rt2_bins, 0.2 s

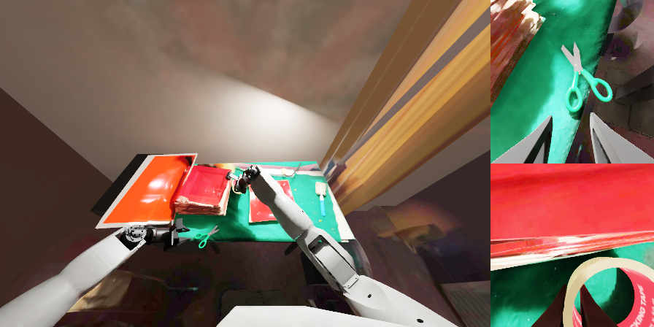R 620 117 33, 13 48 -87, 96 -27 0, 14. L 359 327 55, 23 -66 -72, -94 -33 0, 39. Base. Camera 159 59 742, 69 0 -72, 0 -100 -1

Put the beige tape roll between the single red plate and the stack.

0 129 127 128 128 128 128 255 128 128 128 128 128 128 143 128 128 128
